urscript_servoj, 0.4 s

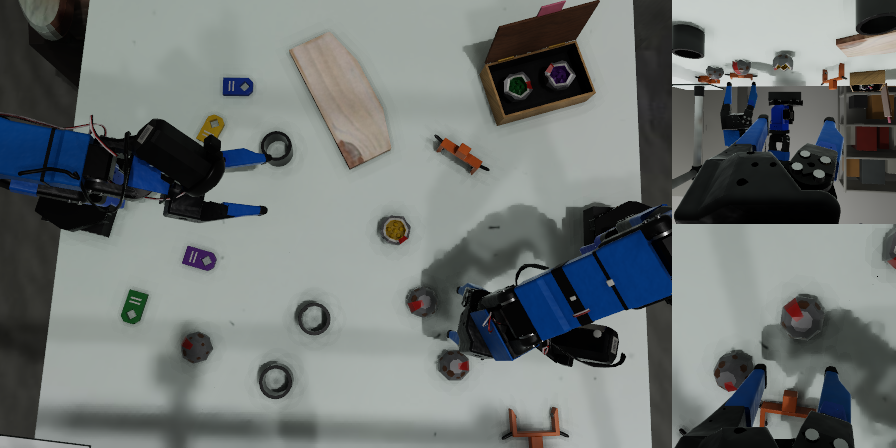R joints -29 7 33 41 -128, -104 -148 47, -10 13 -99, 99 -13 -11, 45. L joints -6 -65 76 15 93, 3 103 123, -2 -90 -44, 100 -2 -1, 49. Camera -118 1 722, 16 2 -99, 12 -99 0
servoj([-0.5137, 0.1215, 0.5781, 0.7138, -2.2413]) # right
rq_move(154) # right
servoj([-0.1070, -1.1259, 1.3218, 0.2606, 1.6288]) # left
rq_move(146) # left

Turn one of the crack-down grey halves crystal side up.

servoj([-0.4195, 0.3755, 0.2316, 0.9110, -2.2270]) # right
rq_move(153) # right
rq_move(144) # left
